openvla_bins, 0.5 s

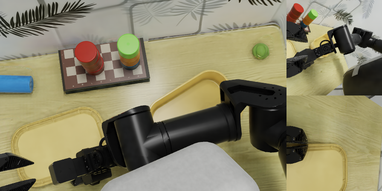R -191 211 1063, -53 34 78, -31 -93 19, 3. L -221 148 779, 83 -14 54, 6 98 16, 30. Camera 1119, 0 -20 -98

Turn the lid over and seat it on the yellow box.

158 109 63 66 121 117 0 128 128 128 128 128 128 82
